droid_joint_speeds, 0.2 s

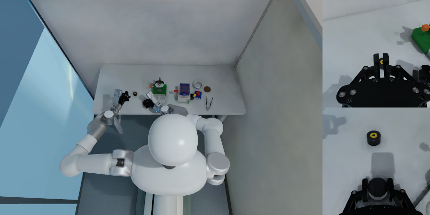R joints 66 3 -100 -61 79 7 -13, 550 198 25, 57 67 -47, 76 -65 0, 31. L joints -5 73 24 -107 -68 2 7, 541 330 156, 93 -24 -26, -26 -97 -1, 5. Camera -165 26 1303, 46 3 -89, 7 -100 0

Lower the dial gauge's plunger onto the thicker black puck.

[0.11, 0.09, 0.06, -0.20, 0.06, 0.11, -0.08, 0.72, -0.35, -0.59, 0.28, 0.11, 0.41, 0.19, 0.17, 0.95]
